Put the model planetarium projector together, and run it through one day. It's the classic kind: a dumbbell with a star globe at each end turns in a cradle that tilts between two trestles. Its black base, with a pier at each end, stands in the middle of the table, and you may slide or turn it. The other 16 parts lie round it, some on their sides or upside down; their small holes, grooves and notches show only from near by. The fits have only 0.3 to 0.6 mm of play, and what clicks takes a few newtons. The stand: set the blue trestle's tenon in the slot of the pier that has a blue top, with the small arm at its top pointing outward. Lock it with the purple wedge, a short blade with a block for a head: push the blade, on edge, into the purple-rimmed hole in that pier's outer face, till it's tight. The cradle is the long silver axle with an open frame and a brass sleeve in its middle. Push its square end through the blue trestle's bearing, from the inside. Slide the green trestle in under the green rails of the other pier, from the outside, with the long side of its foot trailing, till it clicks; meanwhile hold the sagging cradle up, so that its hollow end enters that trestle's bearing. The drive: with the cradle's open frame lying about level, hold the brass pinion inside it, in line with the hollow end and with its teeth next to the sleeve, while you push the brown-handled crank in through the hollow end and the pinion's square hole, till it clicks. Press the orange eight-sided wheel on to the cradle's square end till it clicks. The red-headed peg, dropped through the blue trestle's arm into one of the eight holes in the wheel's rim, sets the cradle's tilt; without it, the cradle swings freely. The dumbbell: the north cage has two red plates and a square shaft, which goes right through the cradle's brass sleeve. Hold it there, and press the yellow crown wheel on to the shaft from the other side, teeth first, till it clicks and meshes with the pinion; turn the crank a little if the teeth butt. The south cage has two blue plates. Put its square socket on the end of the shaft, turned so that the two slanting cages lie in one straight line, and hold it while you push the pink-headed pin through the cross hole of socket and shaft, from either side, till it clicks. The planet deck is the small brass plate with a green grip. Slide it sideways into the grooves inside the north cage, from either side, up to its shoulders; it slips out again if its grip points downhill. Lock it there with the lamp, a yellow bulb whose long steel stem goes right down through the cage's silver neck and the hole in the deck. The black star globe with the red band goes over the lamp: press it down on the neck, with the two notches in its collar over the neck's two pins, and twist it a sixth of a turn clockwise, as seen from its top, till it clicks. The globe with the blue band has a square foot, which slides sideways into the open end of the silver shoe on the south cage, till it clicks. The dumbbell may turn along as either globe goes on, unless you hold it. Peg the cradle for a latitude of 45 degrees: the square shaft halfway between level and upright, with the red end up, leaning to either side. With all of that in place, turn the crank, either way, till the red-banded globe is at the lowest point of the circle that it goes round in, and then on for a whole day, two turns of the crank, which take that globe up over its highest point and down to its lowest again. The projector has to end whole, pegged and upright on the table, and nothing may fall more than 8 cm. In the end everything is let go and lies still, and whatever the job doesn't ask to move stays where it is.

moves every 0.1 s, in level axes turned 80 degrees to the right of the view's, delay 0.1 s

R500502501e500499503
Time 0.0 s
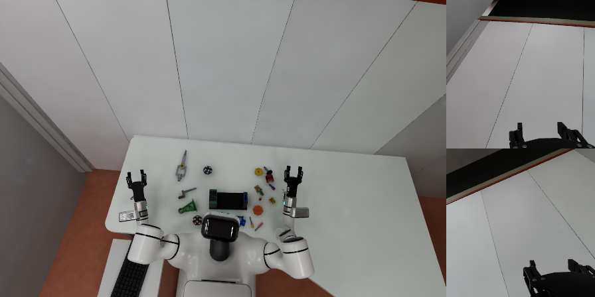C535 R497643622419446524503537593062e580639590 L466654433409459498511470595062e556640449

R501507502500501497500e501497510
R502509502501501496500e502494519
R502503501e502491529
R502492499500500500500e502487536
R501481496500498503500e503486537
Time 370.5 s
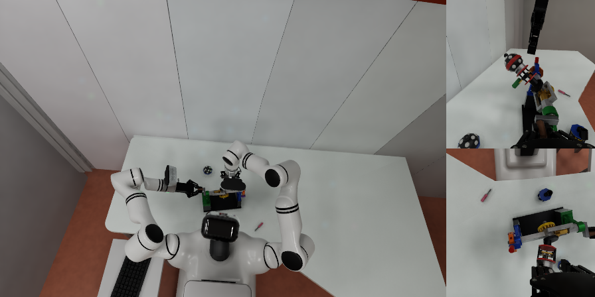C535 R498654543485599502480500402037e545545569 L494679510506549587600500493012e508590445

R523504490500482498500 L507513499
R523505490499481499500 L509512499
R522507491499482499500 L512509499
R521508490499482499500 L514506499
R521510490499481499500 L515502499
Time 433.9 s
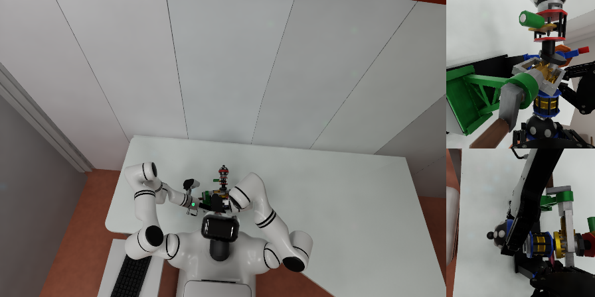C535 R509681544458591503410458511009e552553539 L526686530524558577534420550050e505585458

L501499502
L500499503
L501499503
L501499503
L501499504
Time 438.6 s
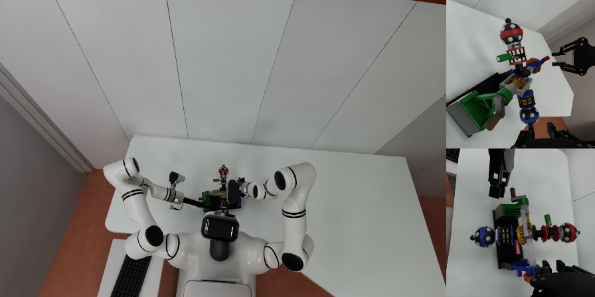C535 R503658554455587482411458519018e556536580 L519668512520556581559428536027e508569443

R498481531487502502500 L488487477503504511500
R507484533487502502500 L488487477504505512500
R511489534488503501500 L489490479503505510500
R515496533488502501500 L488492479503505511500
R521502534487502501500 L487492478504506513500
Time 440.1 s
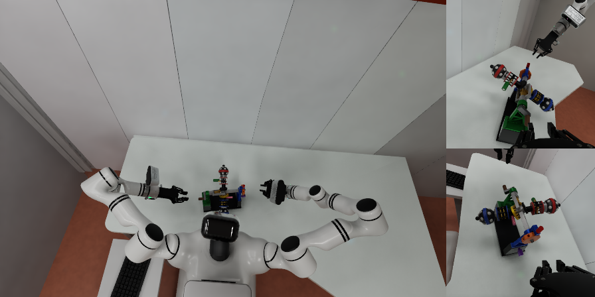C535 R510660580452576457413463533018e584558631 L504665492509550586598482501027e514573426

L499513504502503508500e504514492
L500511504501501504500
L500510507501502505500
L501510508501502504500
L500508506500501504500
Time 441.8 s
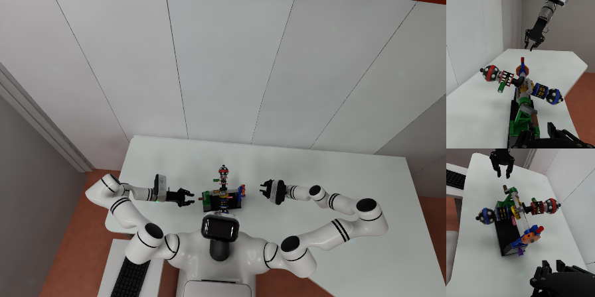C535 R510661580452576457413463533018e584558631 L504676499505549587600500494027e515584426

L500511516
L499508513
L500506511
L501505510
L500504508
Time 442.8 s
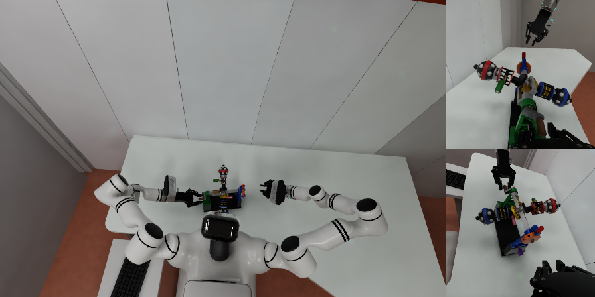C535 R510661580452576457413463533018e584558631 L505682508506549587600500493027e513590430

L500500502501500500473
L499499501500500500473
L500500500500500500486
L500500500500500500487
L500500500500500500487
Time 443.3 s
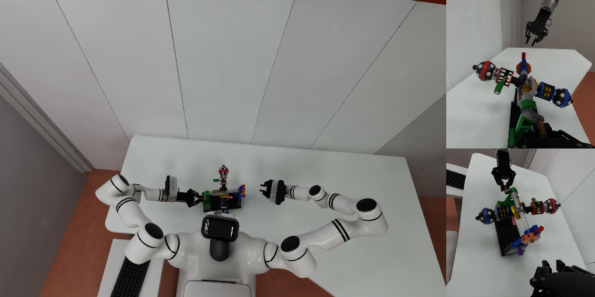C535 R510661580452576457413463533018e580559630 L504682509506549587600500493013e513591431

L500500500500500500487
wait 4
R497511496500496494505
R494523492501492488505
R489526485501490489500
R489529481500489489500
R494525485499492491500
R495523485499493491500
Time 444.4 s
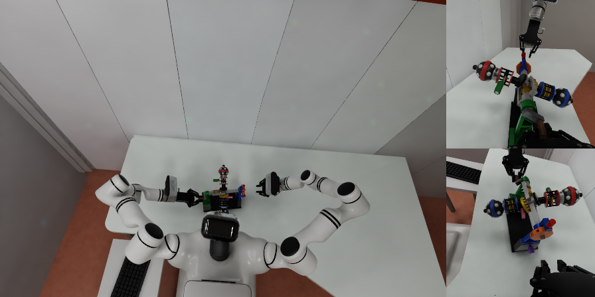C535 R506674576473584453404481520022e564565625 L504682509506549587600500493013e513591431

R496524488500493490500
R495522488500493492500
R499515491500496495500
R500512492500497496500
R499511494500497496500
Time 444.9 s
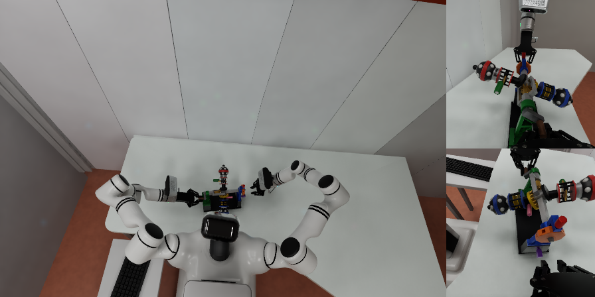C535 R504683572488586451401493511022e553574618 L504682509506549587600500493013e513591431

R500511494500498496500
R501510495500498497500
R500508495500498498500
R500507496500498498500
R501506497500498497500
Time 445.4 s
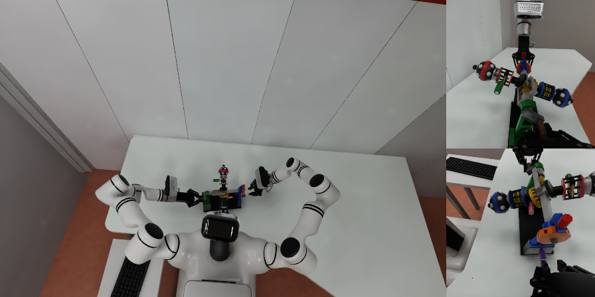C535 R503687570494587451400497508022e549580614 L504682509506549587600500493013e513591431

R500506497
R500506497
R501503498
hold
hold
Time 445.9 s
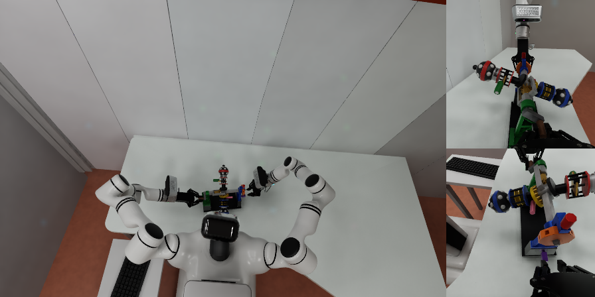C535 R503689569496587450400499507022e547583611 L504682509506549587600500493013e513591431

hold
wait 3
R499509496500500499500
R499516492
R502517489
R502513492
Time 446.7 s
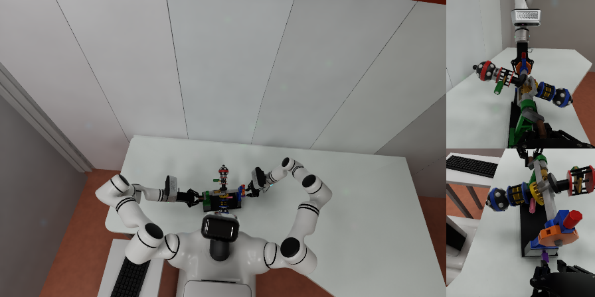C535 R503694567497587451400500507022e546586609 L504682509506549587600500493013e513591431

R501510494
R501509495
R500508496
R501508496
R501507496
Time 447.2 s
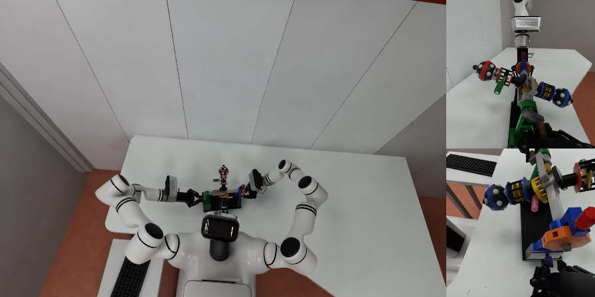C535 R503698565497587451400500507022e545590607 L504682509506549587600500493013e513591431

R501507496
R500507496
R501505497
R501502499500499500478
R501501500500499500478
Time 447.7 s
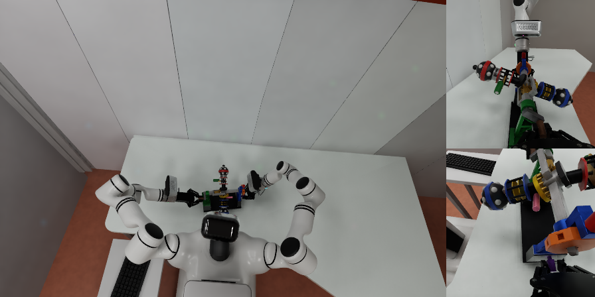C535 R503700563497587451400500507012e545592606 L504682509506549587600500493013e513591431

R501501500500499500490
R500501500500500500490
R500501500500500500490
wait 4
R500500499502500500490
R500500499503500499490
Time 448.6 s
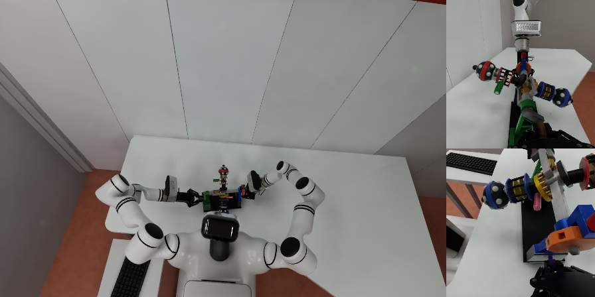C535 R503700563497587451400500507011e544592606 L504682509506549587600500493013e513591431

hold
R500500499
hold
R500500498
R500499497
R500499496
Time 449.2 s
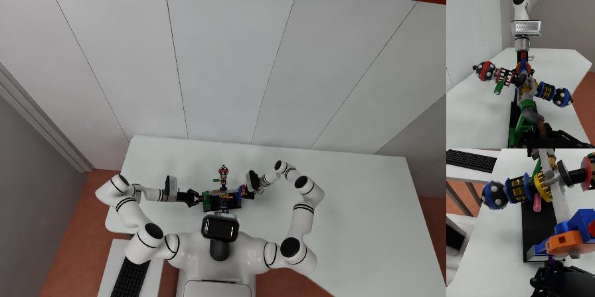C535 R503700563498588453400501506011e544590605 L504682509506549587600500493013e513591431

R500499496
R500499496
R500499496
R500499496
R500499496
R500499496
R500499496
R500499496
R500499496
R500499496
R500499498 L503493500
R500499499 L506487500
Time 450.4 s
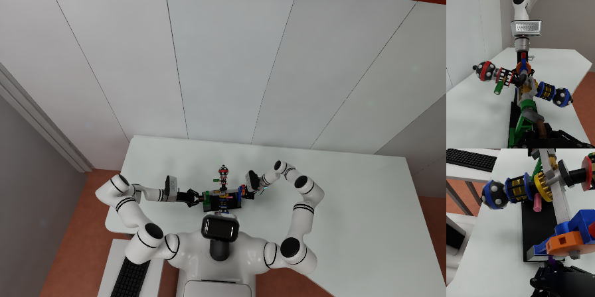C535 R503700563498589454400501506011e544590605 L505681509506549587600500494013e513589430

R500499499500500500514 L502485500
R500499499500500500510 L499485500
R500493501500500500507 L495486500
R499487504 L491487500
R499477511499502501500 L489490501
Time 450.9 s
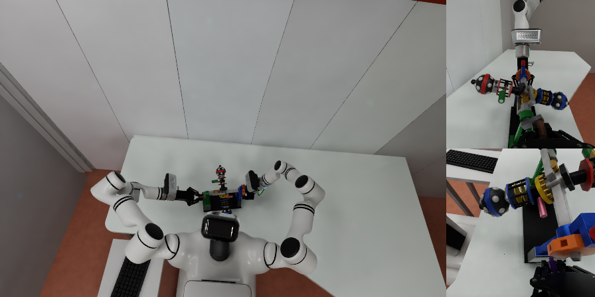C535 R503698563498588453400501506020e544588607 L504675509506549587600500494013e513584429

R500470517498504501500 L487493501
R497478514499503501500 L491496500
R499478514497506502500 L491499500
R504473516494510502500 L490501501
R501476522496510502500 L490501501
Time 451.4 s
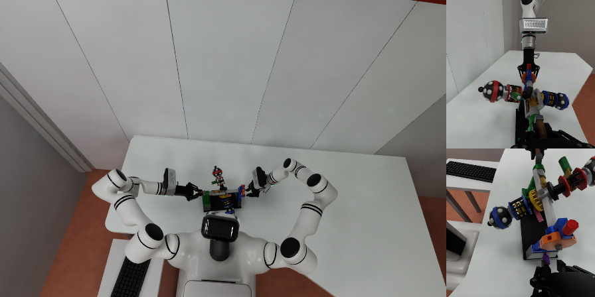C535 R505686570492585449401499515020e550579615 L498673509505549587600500494013e512583431

R500476521496509502500 L493504501
R502472519494509502500 L492506501
R503474521495508501500 L493506501
R504473521494510501500 L495509500
R504470521492512502500 L495512500
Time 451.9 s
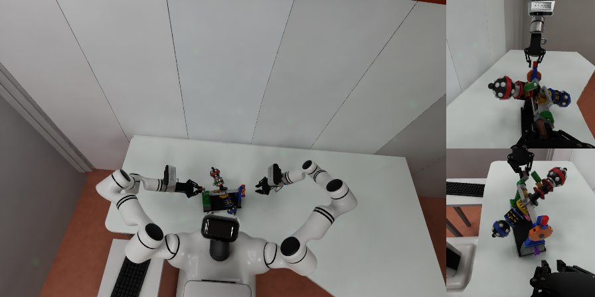C535 R506673579481580443405499530020e560572624 L494675510506549587600501493013e511586433

R503481517495508501500 L498509500
R501493508499503500500 L501510500
R500497499 L502514500
R499498499 L506515500
L510513499
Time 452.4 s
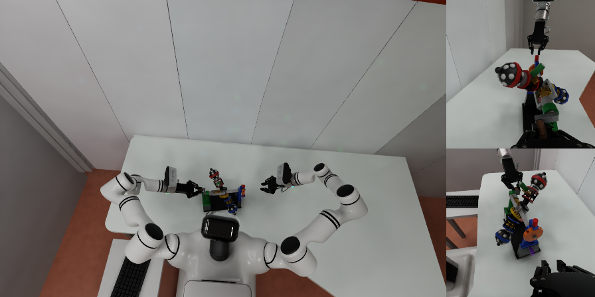C535 R507668583476577441407499537020e566569628 L494681510505549587600501494013e511592435

L513510499
L516508499
L517503499
L516499499e505498488
L514494499e505494487
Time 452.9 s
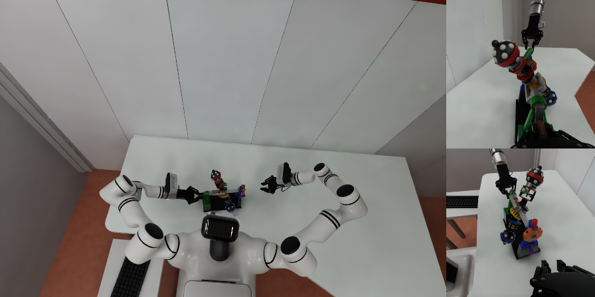C535 R506668583476577441407499537020e566569628 L501684509505549587600500494013e513593432

L514491499
L509488499
L506486499
L502485500
L499485500
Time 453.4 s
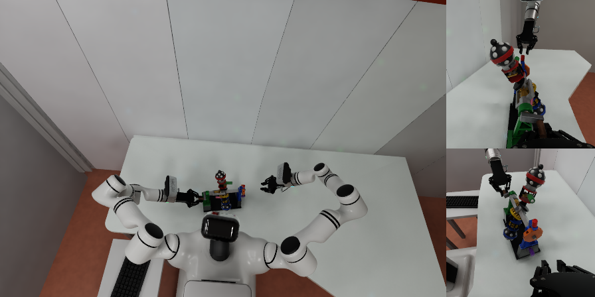C535 R506668583476577441407499537020e566569628 L506679509506549587600500494013e514588428

L495486501
L492487501
L488489501
L486492501
L485496501
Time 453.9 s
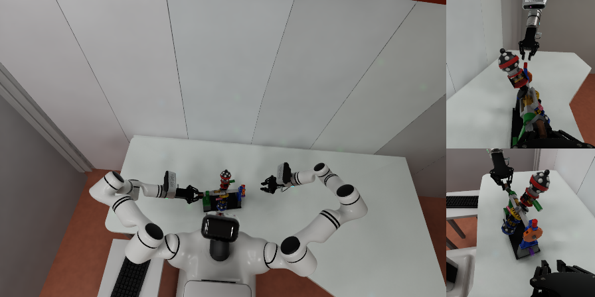C535 R506668583476577441407499537020e566569628 L501673509506549587600500494013e513583429

L485500501
L487505501
L488508501
L491511501
L494513501
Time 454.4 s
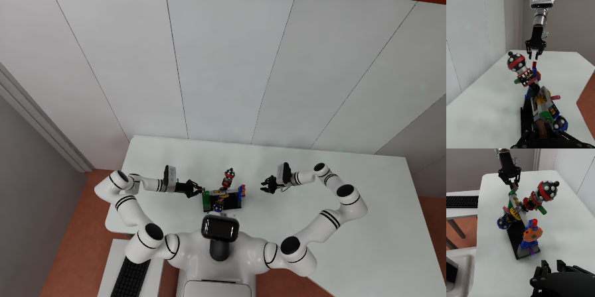C535 R506668583476577441407499537020e566569628 L495675510506549587600501493013e512587432

L498515500
L502515500
L506514500
L509513500
L513511499
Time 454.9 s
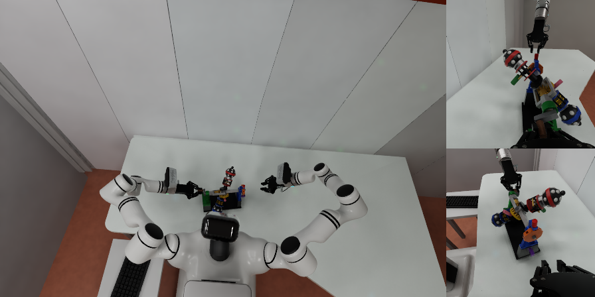C535 R506668583476577441407499537020e566569628 L495682510505549587600501494013e512593433

L515508499
L516503499
L516499500
L514494499
L513491499e505492488
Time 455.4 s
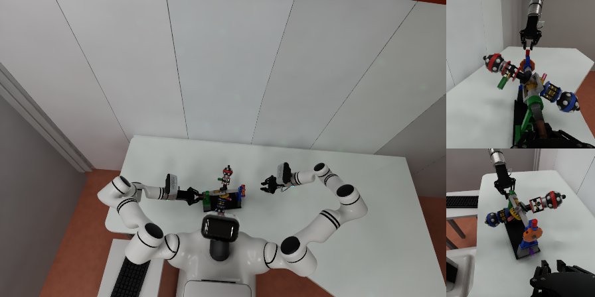C535 R506668583476577441407499537020e566569628 L503684509506549587600500493013e514593430

L508490499e504491489
L505490499
L504491500
L502494500
L500495500
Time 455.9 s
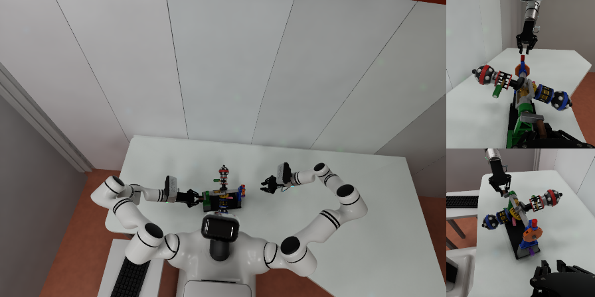C535 R506668583476577441407499537020e566569628 L506680509505549587600500494013e515588427

L500494500
L499492500
L499492500
L499494500
L500497500
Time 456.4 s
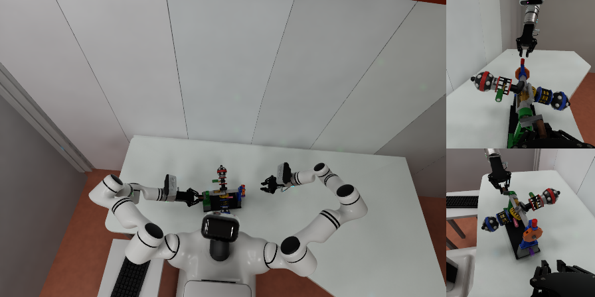C535 R506668583476577441407499537020e566569628 L505677509505549587600500494013e515586426

hold
hold
hold
L500498501
L499496501
L499496501
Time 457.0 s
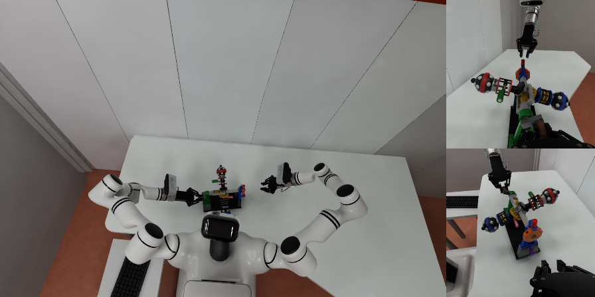C535 R506668583476577441407499537020e566569628 L505676509505549587600500494013e515585426

L499497501
hold
hold
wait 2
L501499501501500500514
L501499501501500500514
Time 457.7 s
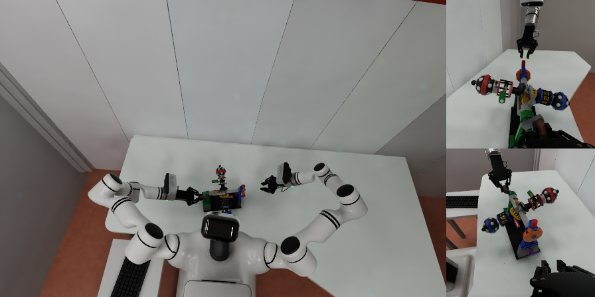C535 R506668583476577441407499537020e566569628 L505675509506549587600500493015e514585426

L500500500501500500511
hold
hold
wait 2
L500497494
L499494488
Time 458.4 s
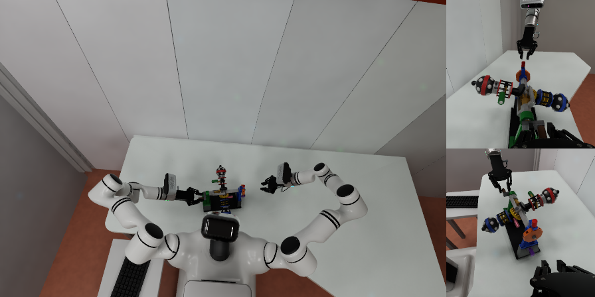C535 R506668583476577441407499537020e566569628 L505675509506548588600500493026e515584425

L498489478
L498487474
L498490479
L499492483
L499493484
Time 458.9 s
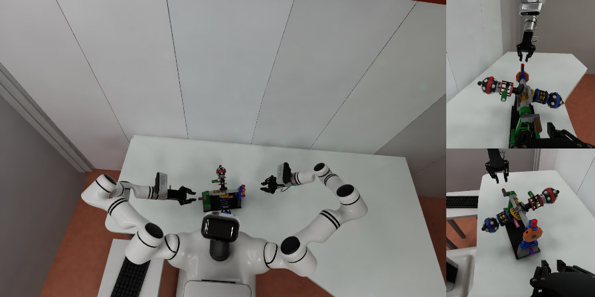C535 R506668583476577441407499537020e566569628 L505669499506547588600500493026e517580422

L498494485
L499495488
L499496490
L499497492
L499497492
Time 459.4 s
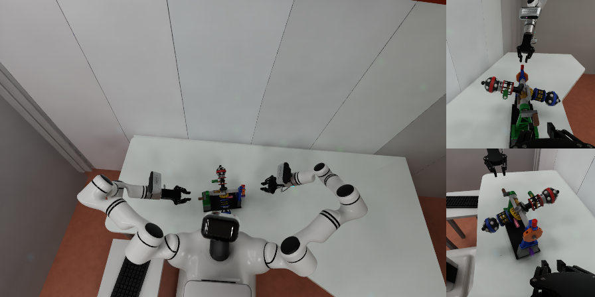C535 R506668583476577441407499537020e566569628 L504666494506548588600501493026e518577420

L500497492
L500497492
L500497494
L499499496
L500500498
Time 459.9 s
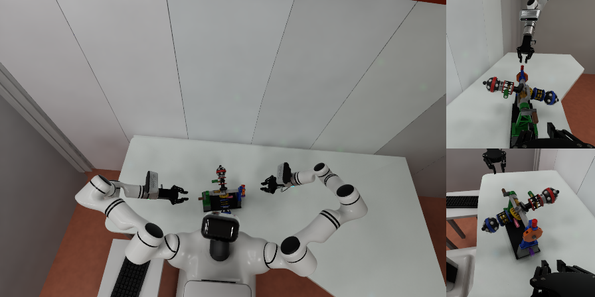C535 R506668583476577441407499537020e566569628 L504665491506548588600501493026e519576420

hold
hold
hold
hold
hold
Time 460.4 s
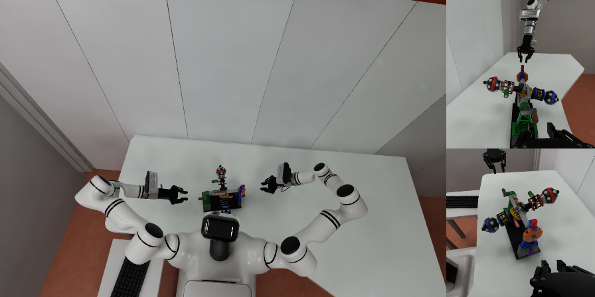C535 R506668583476577441407499537020e566569628 L504665491506548588600501493026e519576419

hold
hold
hold
hold
hold
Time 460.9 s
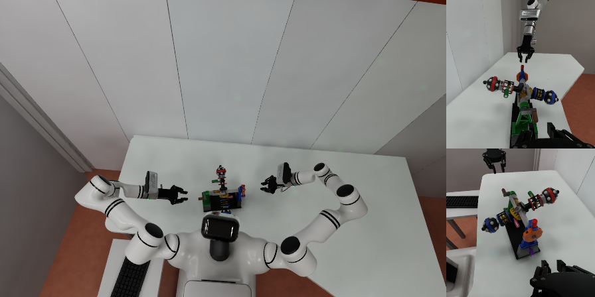C535 R506668583476577441407499537020e566569628 L504665491506548588600501493026e519576419

hold
hold
hold
hold
hold
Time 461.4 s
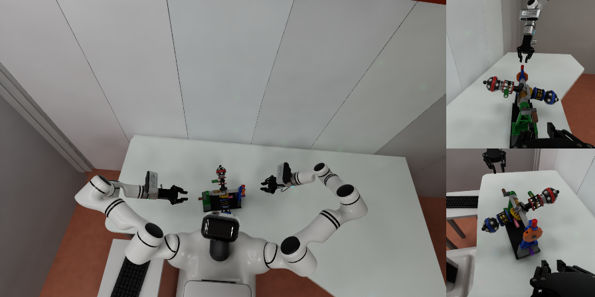C535 R506668583476577441407499537020e566569628 L504665491506548588600500493026e519576419

done
